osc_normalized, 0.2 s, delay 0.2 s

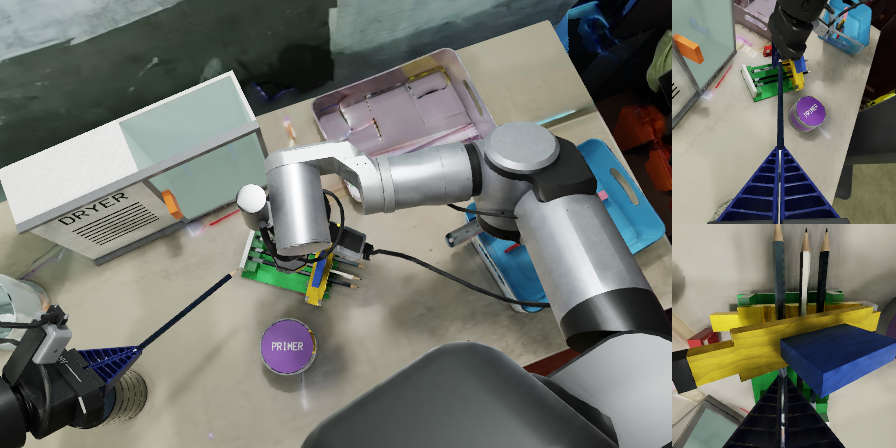R 374 -57 60, 1 0 -100, -67 74 0, 5. L 326 202 242, 5 -75 -66, -92 -30 27, 4. Camera 172 -11 982, 21 -13 -97, -53 -85 0

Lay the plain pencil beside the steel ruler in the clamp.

[0.004, 0.004, 0.006, 0.000, 0.000, 0.000, 1.00, 0.000, 0.002, 0.000, 0.000, 0.000, 0.000, 1.00]
